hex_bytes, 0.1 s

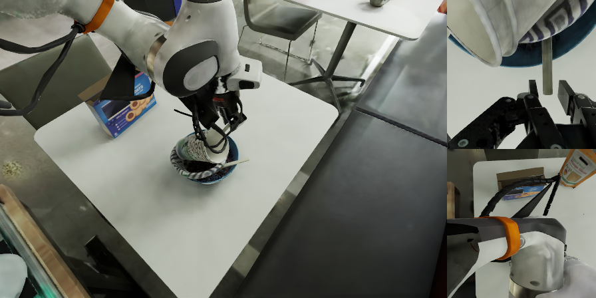R 16 478 413, 13 99 9, -58 1 81, 30. Camera 568, 0 83 56, 100 1 0

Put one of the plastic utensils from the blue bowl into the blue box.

800800800800800800B32
